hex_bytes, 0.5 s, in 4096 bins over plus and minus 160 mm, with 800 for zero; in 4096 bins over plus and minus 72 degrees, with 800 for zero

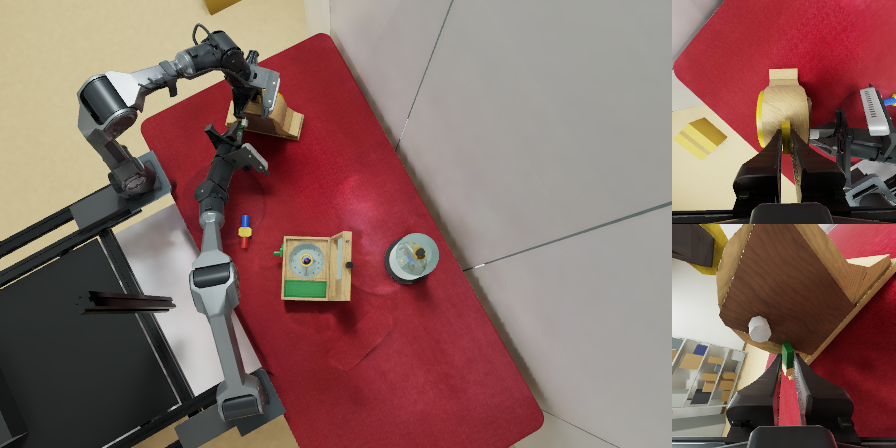R -262 1335 472, 19 39 90, 50 75 -43, 13. L -199 1226 516, 15 99 -2, -20 1 -98, 9. Camera 1397, 0 99 16, 100 0 0

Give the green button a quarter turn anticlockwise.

7F87ED7F980C7FE63AE787E67F77FC8087F8801FFF
